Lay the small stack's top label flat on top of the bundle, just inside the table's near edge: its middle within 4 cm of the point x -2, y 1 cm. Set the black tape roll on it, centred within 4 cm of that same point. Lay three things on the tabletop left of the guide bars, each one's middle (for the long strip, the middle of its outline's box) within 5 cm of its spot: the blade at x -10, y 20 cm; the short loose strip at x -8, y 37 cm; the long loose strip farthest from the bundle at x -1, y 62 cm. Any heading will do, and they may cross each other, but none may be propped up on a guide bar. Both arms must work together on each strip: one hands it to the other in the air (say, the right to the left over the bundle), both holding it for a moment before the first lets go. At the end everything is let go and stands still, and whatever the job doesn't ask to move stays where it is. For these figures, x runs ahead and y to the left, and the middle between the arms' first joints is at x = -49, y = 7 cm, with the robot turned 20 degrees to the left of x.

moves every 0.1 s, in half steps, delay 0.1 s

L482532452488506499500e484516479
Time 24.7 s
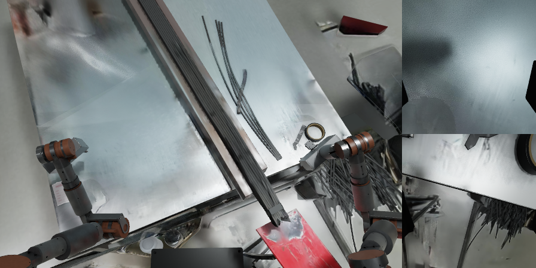C569 R608804347501596528577481561072e645780276 L378805345497596529575483564072e409788272

L443592347460522499500e448546429
L416614266444530497500e421560389
L432574309458522496500e436542406
L469528419482508498500e472516457
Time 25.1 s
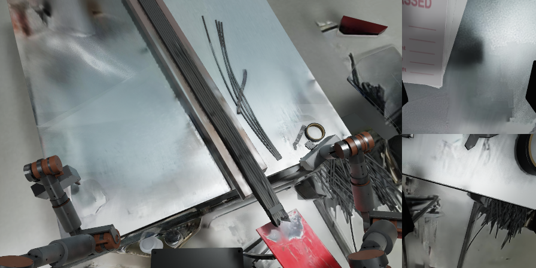C569 R608804347501596528577481561072e645780276 L367821312502600503585497553072e401794261

L491506485
hold
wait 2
L492514501502508502500e493504487
L476538504506522505500e477512464
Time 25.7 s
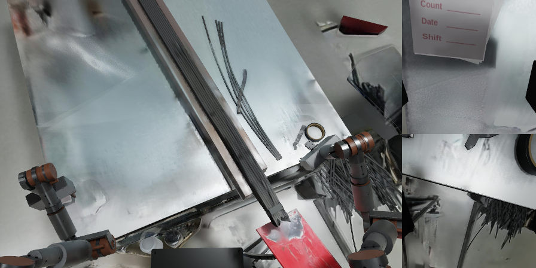C569 R608804347501596528577481561072e645780276 L364823306502600499586499551072e397797255

L474544502504522502500e473512462
L486524497500510500500e486506481
L496504498
hold
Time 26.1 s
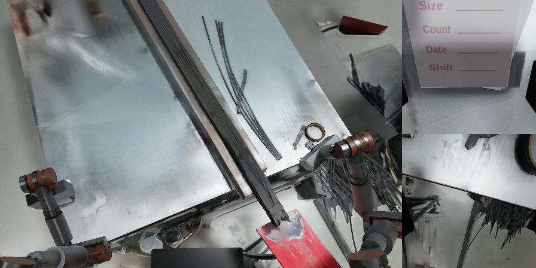C569 R608804347501596528577481561072e645780276 L361830306501600501591499541072e394798250

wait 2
L500502500
L500504500
L500506500
L500504500
L500504500
hold
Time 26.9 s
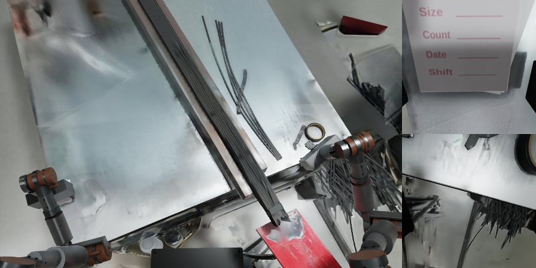C569 R608804347501596528577481561072e645780276 L361830307501600501591499541072e394798250

L500504500
hold
L500504500
L500504500
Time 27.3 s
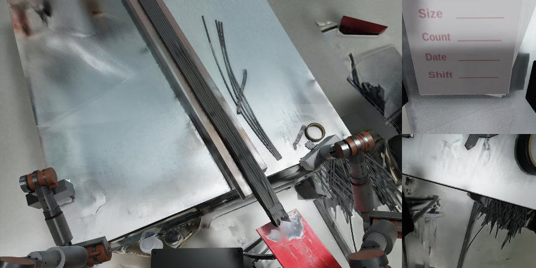C569 R608804347501596528577481561072e645780276 L360831307501600501591499541072e394798250

L500504500
L500504500
hold
L500504500
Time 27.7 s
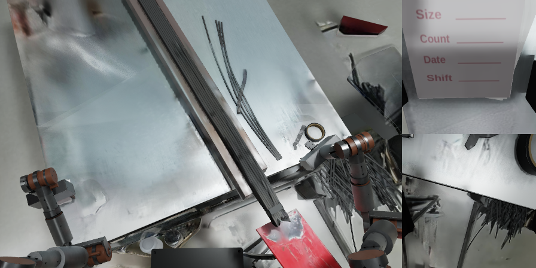C569 R608804347501596528577481561072e645780276 L360831307501600501591499541072e394798250

L500504500
L500504498
L500500500
L500500500
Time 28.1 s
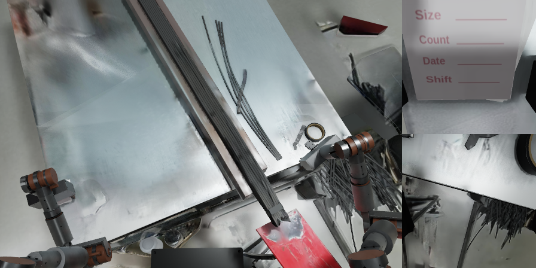C569 R608804347501596528577481561072e645780276 L360832307501600502591499541072e394798249

L500500498
L502498500
L502496500
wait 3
L498494500
L494488497
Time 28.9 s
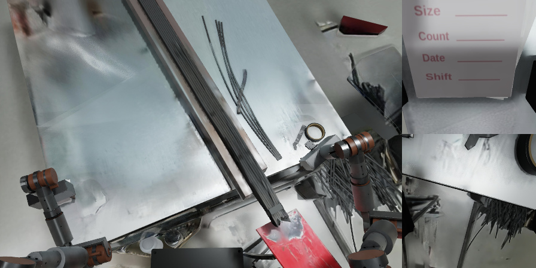C569 R608804347501596528577481561072e645780276 L361831306501600501591499541072e394798249

L496492498
hold
hold
hold
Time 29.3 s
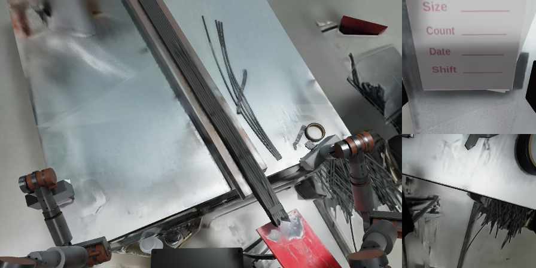C569 R608804347501596528577481561072e645780276 L360830306501600501591499541072e394798250

hold
L500498500
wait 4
L500500500500500500481
L500500500500500500481
L500500500500500500493
hold
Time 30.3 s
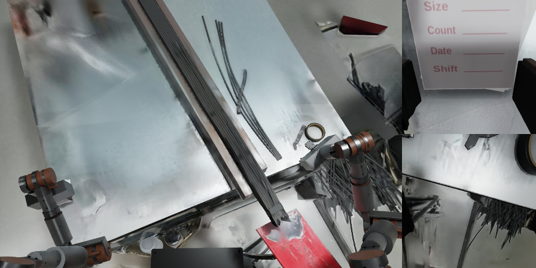C569 R608804346501596528577481561072e645780276 L360830306501600501591499541055e394798250

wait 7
L500498500
L500496500
hold
hold
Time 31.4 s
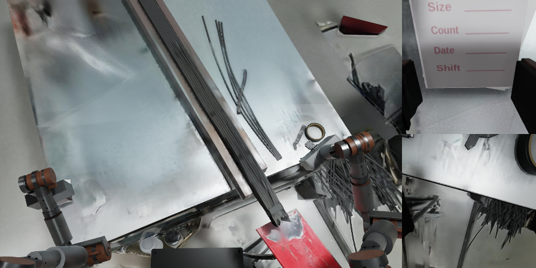C569 R608804346501596528577481561072e645780276 L360830306501600501591499541054e394798250

hold
hold
L500500500500500502518
L500500500500500502518
L500500500500500500505
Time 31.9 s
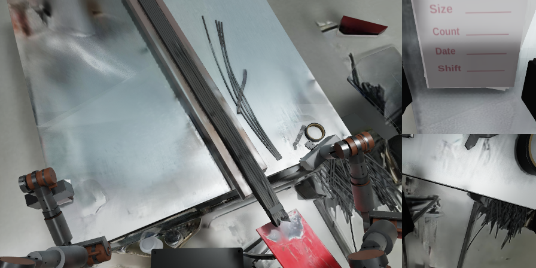C569 R608804346501596528577481561072e645780276 L360829306500600501591499541072e394798250

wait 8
L500504500
L500506500
L500504500
L500504500
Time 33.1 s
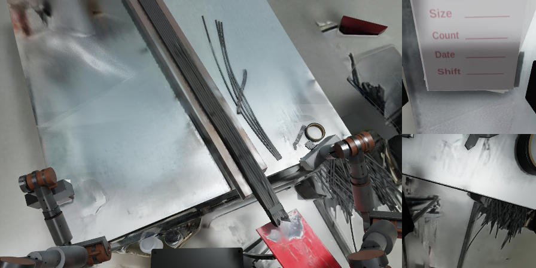C569 R608804346501596528577481561072e645780276 L360830306500600501591499541072e394798250

hold
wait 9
L500502500
hold
hold
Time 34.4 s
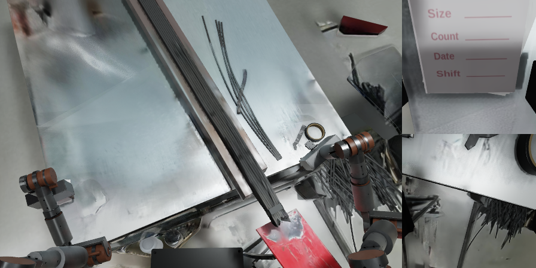C569 R608804346501596528577481561072e645780276 L360830306500600501591499541072e394798250

hold
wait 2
L500502500500500500481
L500502500500500500481
L500500500500500500493
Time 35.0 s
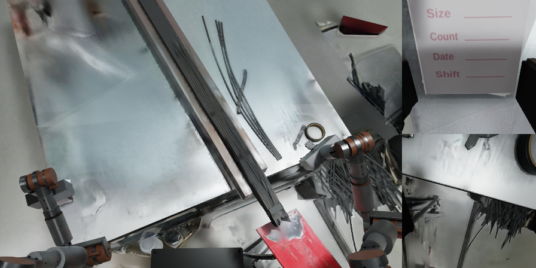C569 R608804346501596528577481561072e645780276 L360830307500600501591499541056e394798250

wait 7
L500496500
L500494500
L500496500
hold
